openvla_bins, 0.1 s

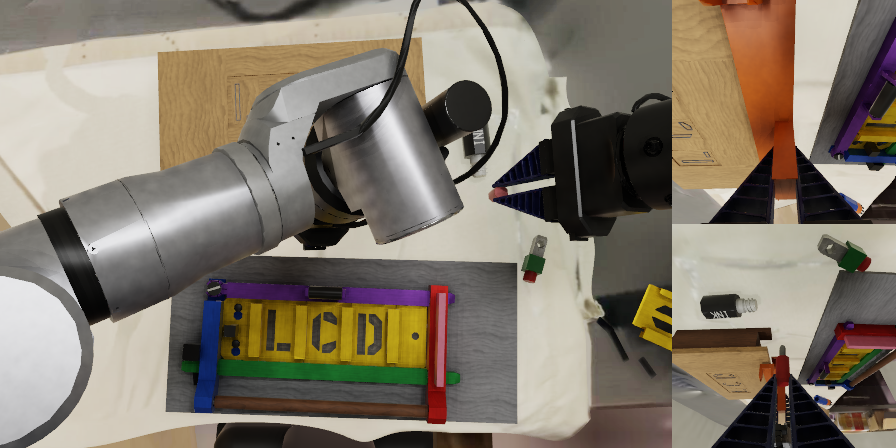R 178 -34 636, -48 11 87, 4 99 -10, 14. L -45 -27 678, -23 10 97, 5 99 -9, 18. Camera 749, 3 -10 -100

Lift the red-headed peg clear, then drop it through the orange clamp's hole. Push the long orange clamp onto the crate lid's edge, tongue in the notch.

128 128 128 128 128 128 0 128 126 128 128 128 128 0
